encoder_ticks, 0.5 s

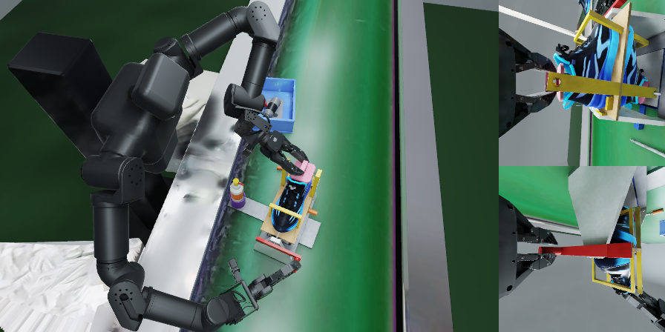R joints -17 -51 30 -67 55 -39 -33, 530 -250 174, 72 69 0, -1 0 100, 20. L joints 64 143 44 -138 -71 33 -66, 488 35 324, 87 -22 -44, 20 98 -10, 46. Camera 441 -513 1197, -13 50 -86, 97 24 -1
1860,1473,2386,1282,2673,1608,1674,20,2774,3675,2554,483,1235,2425,1292,46

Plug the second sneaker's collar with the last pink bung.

1860,1473,2386,1282,2673,1608,1674,0,2774,3675,2551,483,1235,2425,1292,5
